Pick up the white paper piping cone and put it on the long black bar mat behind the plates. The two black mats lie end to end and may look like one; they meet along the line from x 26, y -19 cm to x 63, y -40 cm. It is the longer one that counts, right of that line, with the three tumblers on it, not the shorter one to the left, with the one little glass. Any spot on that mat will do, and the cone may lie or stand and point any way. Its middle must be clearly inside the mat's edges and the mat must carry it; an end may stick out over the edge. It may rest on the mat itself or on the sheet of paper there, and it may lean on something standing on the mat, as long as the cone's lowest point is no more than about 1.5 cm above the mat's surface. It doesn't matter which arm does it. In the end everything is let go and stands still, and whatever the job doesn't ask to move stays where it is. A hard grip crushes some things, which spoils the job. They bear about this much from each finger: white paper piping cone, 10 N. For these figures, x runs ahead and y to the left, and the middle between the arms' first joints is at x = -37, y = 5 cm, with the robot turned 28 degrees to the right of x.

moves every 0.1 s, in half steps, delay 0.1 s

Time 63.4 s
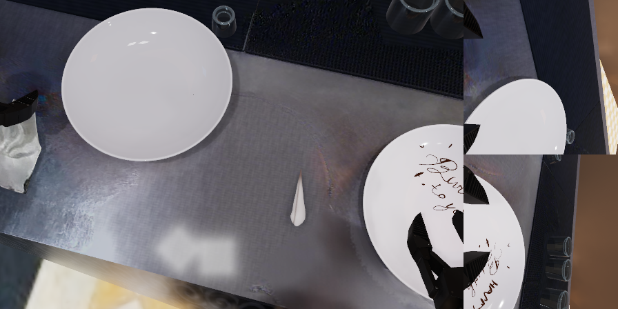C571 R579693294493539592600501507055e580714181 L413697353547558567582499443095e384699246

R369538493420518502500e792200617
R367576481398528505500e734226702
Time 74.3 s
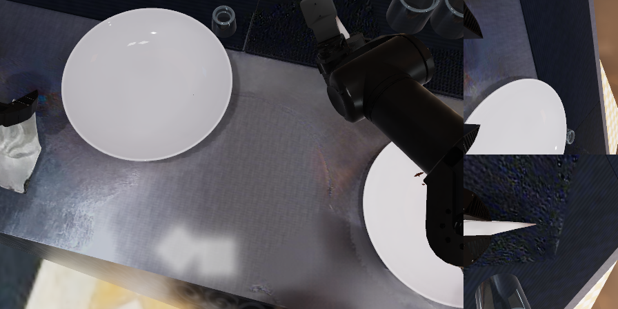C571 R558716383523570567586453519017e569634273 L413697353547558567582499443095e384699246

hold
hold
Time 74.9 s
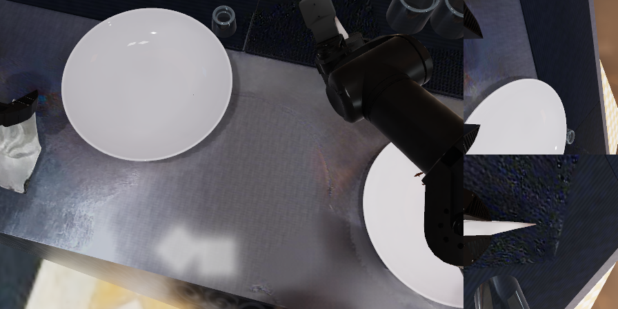C571 R558717383523570567586453519017e568634273 L413697353547558567582499443095e384699246

R500498500500500500534
R500498500500500500534
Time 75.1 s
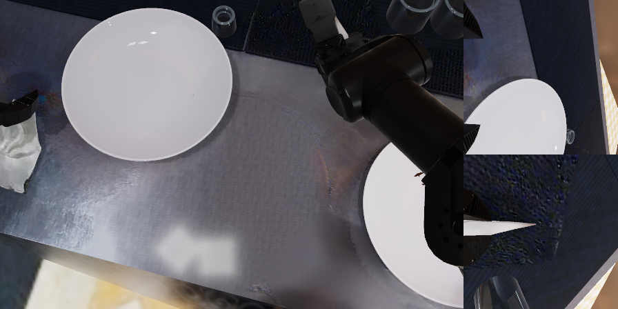C571 R558717383523570567586453519020e568634273 L413697353547558567582499443095e384699246

R500488498500500500527
R500478498500500500511e518498495
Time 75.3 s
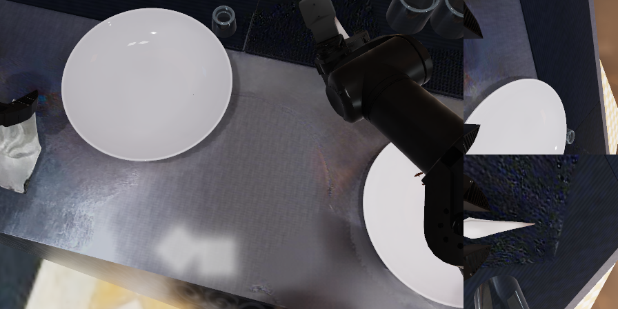C571 R558716383523570568586453519044e569634273 L413697353547558567582499443095e384699246

R497448486e529482487
R491428476
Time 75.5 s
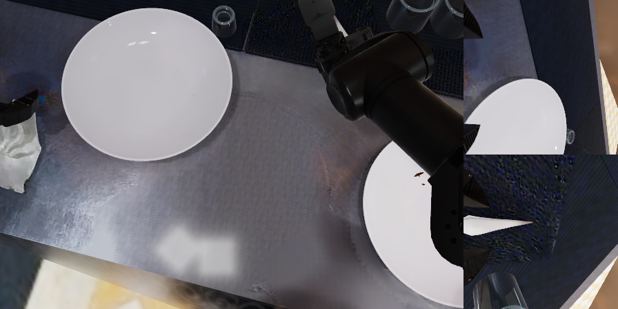C571 R558713383523570567586452519050e570633272 L413697353547558567582499443095e384699246

R487424473
R489436473
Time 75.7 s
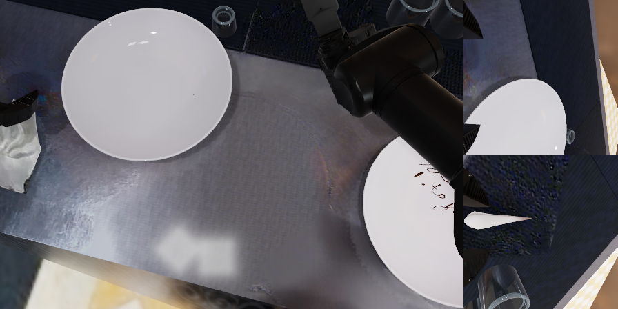C571 R557706380523570567586453519050e573630270 L413697353547558567582499443095e384699246

R495468480e523488487
R498488494e516502495
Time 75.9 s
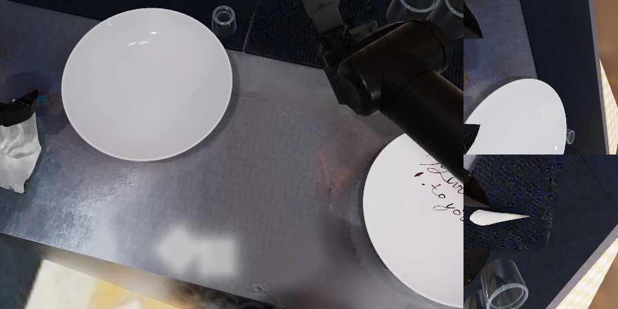C571 R556701378523570568586453519050e575627269 L413697353547558567582499443095e384699246

R500504498
hold
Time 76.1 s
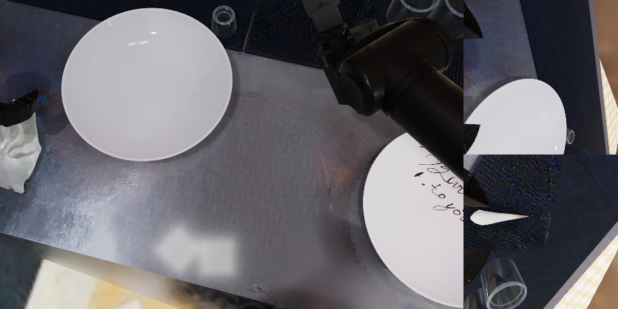C571 R556700377523570568586453519050e576627269 L413697353547558567582499443095e384699246

hold
hold
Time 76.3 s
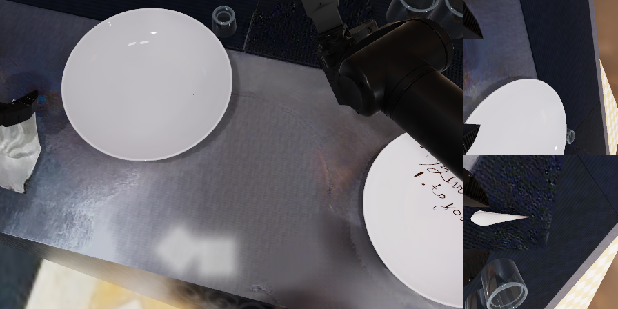C571 R556700377523570568586453519050e576627269 L413697353547558567582499443095e384699246

hold
hold
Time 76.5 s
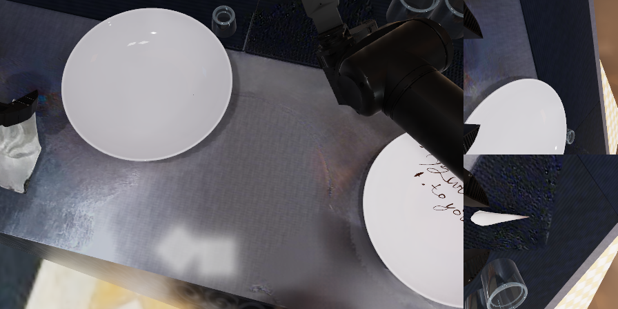C571 R556700377523570568586453519050e576627269 L413697353547558567582499443095e384699246

hold
hold
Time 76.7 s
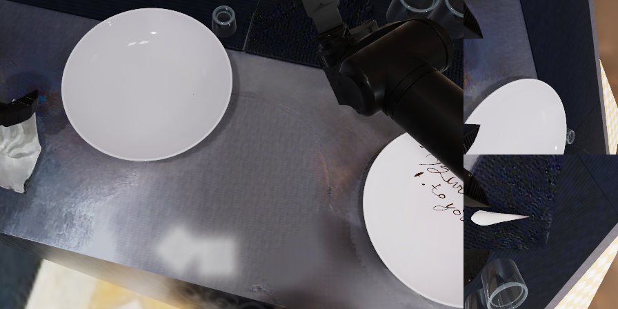C571 R556700377523570568586453519050e576627269 L413697353547558567582499443095e384699246

hold
hold
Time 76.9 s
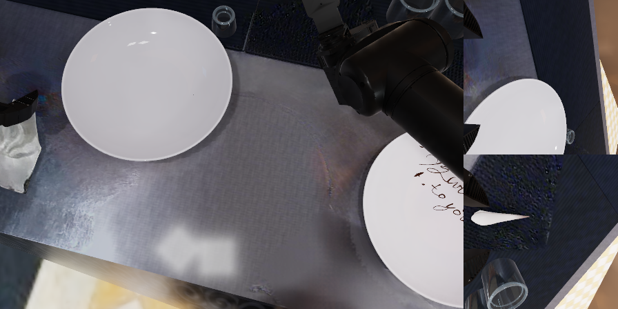C571 R556700377523570568586453519050e576627269 L413697353547558567582499443095e384699246

hold
hold
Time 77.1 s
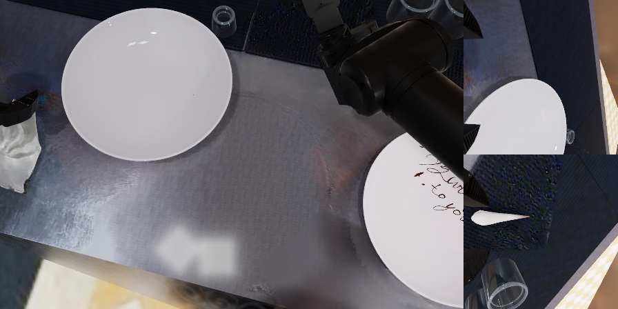C571 R556700377523570568586453519050e576627269 L413697353547558567582499443095e384699246

hold
hold
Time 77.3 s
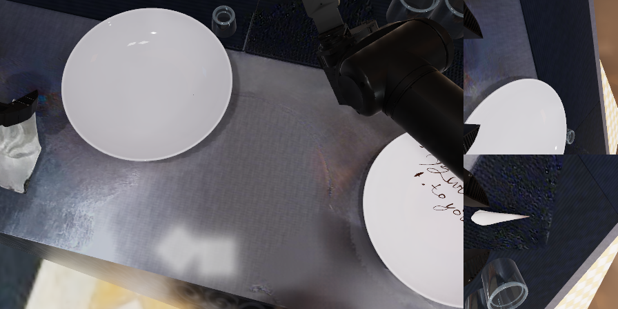C571 R556700377523570568586453519050e576627269 L413697353547558567582499443095e384699246

done
